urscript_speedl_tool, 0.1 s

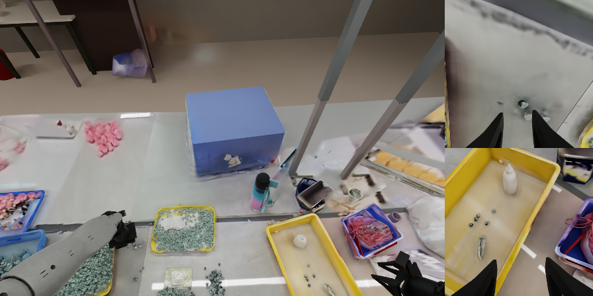R 485 794 149, -48 72 51, 73 0 68, 45. L -406 958 294, -1 100 1, 92 1 39, 27. Base. Camera 995, -1 76 64, 100 2 0

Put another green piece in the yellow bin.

speedl(in_tool([0.000, 0.000, 0.000, 0.00, 0.00, 0.00]), a=5) # right
rq_move(126) # right
speedl(in_tool([-0.061, 0.022, 0.057, -0.02, -0.11, 0.09]), a=5) # left
rq_move(177) # left
set_base([0.000, 0.000, 0.00])
